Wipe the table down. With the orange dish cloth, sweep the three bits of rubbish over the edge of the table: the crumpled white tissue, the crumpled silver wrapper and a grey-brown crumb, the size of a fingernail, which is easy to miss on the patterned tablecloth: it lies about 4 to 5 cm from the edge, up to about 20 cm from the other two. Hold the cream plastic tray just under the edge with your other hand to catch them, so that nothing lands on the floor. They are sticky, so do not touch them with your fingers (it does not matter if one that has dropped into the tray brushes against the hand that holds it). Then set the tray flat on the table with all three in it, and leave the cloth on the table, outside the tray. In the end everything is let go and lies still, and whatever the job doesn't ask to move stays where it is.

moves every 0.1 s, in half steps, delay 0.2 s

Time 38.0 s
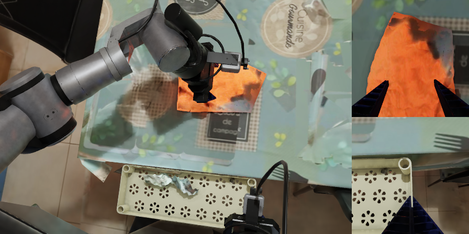C574 R504724236506584554599500488002e550622186 L484712316534594495488499401084e410628284

R502498504 L502498525e516478513
R502498504 L504498520e514478512
R502498504 L500498522
R502498504 L500500520
R502498504 L503500516
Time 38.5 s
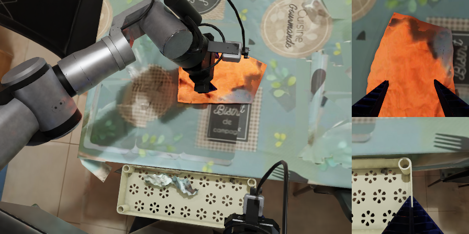C574 R504724236506584554599500488002e550622186 L485712322535594495488499401084e415623286

R502498504 L501498517
R502498504 L501498513
R502498504 L501498508
R502498504 L502498504
R502498504 L502498504
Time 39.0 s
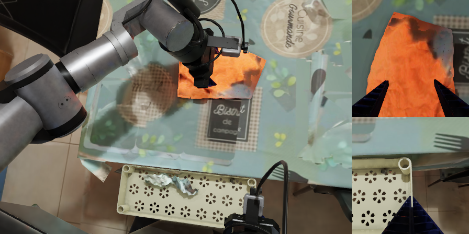C574 R504724236506584554599500488002e550622186 L485712325534594495488499401084e419621286

R502498504 L502498504
R502498504 L502498504
R502498504 L503498503
R502498504
R502498504
R502498504
R502498504
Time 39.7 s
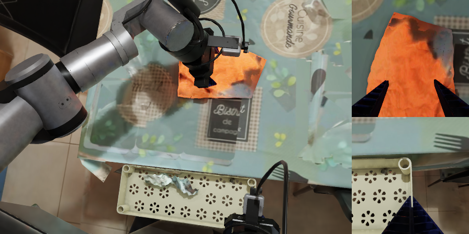C574 R504724236506584554599500488002e550622186 L485712325534594495488499401084e419621286

R502498504
R502498504
R502498504
R502498504
R502498504
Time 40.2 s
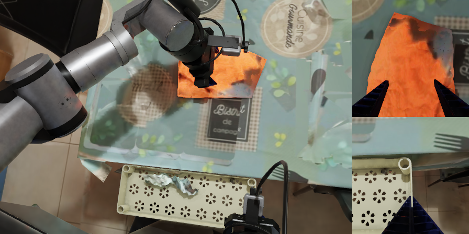C574 R504724236506584554599500488002e550622186 L485712325535594495488499401084e419621286

R502498504
R502498504
R502498504
R500496500 L500488500
R500492496 L500476500
R499488492 L500470500
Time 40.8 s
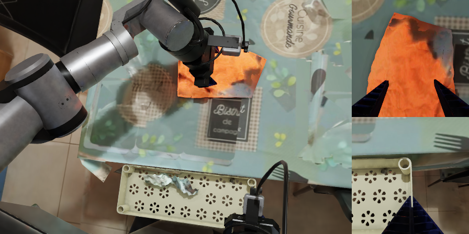C574 R504724236506584554599500488002e550622185 L485712325535594495489499401084e418620287

R499490487 L500470500
R498456486 L500444500
R497422484 L498418501
R491408489 L491410504
R491410493 L482416508
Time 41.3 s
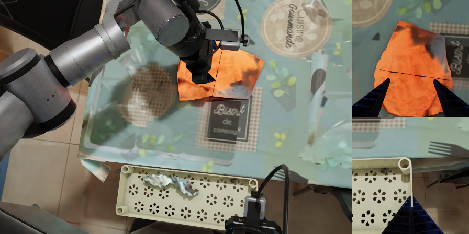C574 R505717236507583555599499488002e552619184 L484702325534594495489499401084e412620289

R494444502 L478442509
R498478510e504494498 L479466507
R502492514e500500500 L479480502
R501492513 L478480505
R499492513 L478478505
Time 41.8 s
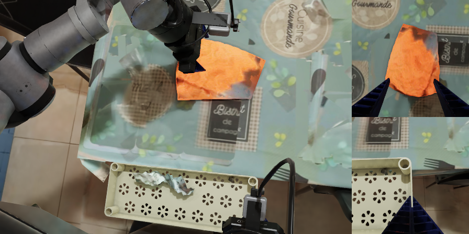C574 R505702237507583555599500488002e556612184 L479687327534594496488500401084e404616294

R500492515 L479478507
R499494509 L486484504
R499498513 L486486504
R500502520 L480482504
R500502526 L476480506
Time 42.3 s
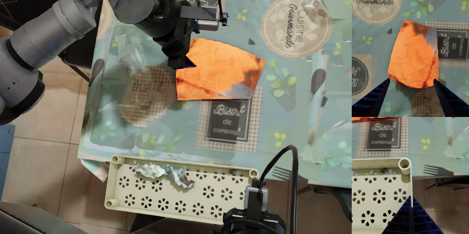C574 R505700241507583555599500488002e556612186 L475683328534594496488500401084e399615295

R500504526 L478480505
R500504526 L478480505
R502504525 L477480507
R501504519 L483484505
R501504519 L492490501
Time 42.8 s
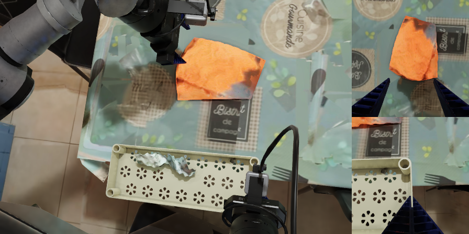C574 R506701248507584555599500488002e556612191 L469679329534594495488499401084e394614296

R500504522 L497496499
R500502526
R500504526
R502504525
R502504525
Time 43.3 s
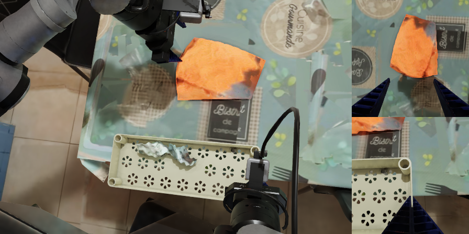C574 R507701255507584555599500488002e556613195 L468678330534594495488499401084e392614296

R501504519e494508507
R500504520e494510507
R500506520
R502504525
R502504525
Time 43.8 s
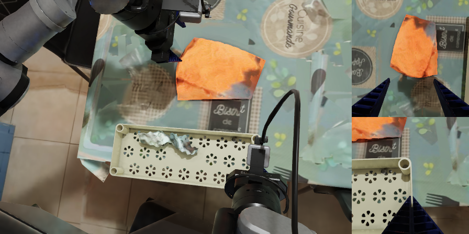C574 R507702262507583555599500488002e555613198 L468677330535594495488499401084e392614296

R501504523
R500504520
R501504519
R500504511
R500508506
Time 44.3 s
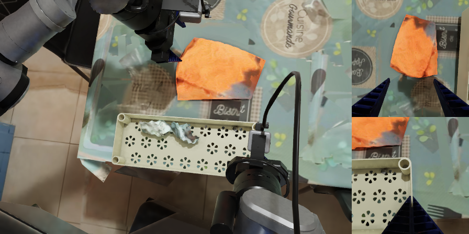C574 R508702268507583555599500488002e555614202 L468677330535594495488499401084e392614296

R498514505
R498516505
R499514503
R499512503
R499512503
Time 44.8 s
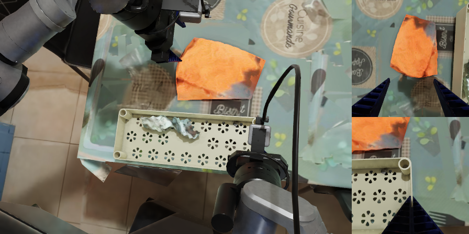C574 R509704271507583555599500488002e554615204 L468677330535594495488499401084e392614296

R498512501
R500512500
R498512501
R498512501
R497510499
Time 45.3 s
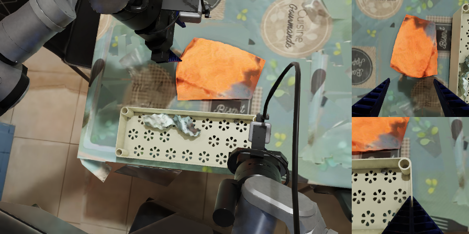C574 R509706273507583555599500488002e553616205 L468677330535594495488499401084e392614296

R497510499
R497510497
R498510494
R498512494
R497514493
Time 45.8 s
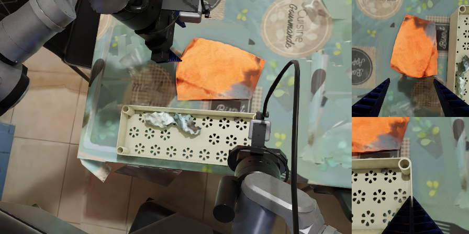C574 R509707275507583555599500488002e552616206 L468677330535594495488499401084e392614296

R496516491
R498512490
R496508491
R497506493
R499506492
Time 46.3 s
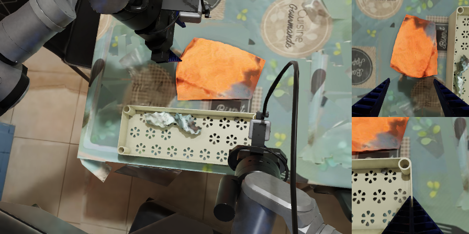C574 R509709275507583555599500488002e552617206 L468677330535594495488499401084e392614296

R498506490
R498506490
R500504494
R498502496
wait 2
R499502498500502500532
R499502498500502500532
R500500500499500498523
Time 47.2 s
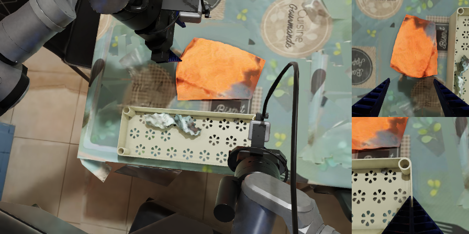C574 R509709274506584555599500488006e552617206 L468677330535594495488499401084e392614296

R503500501499500498505
hold
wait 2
R500482500
R500464500
R500440496
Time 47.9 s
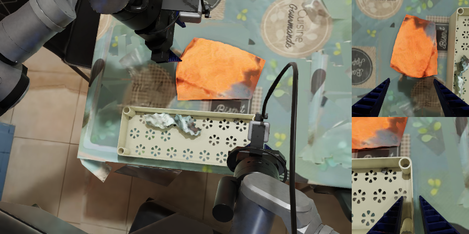C574 R509709274507584554599500488033e552617206 L468677330535594495488499401084e392614296

R501426491
R496416486
R496412484
R495408483
R497408482
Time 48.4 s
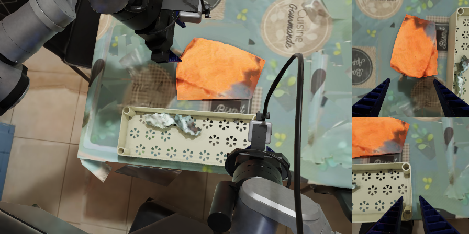C574 R509693270507584553599499487033e556610205 L468677330535594495488499401084e392614296

R497444493e510480487
R498480501e502500490
hold
hold
hold
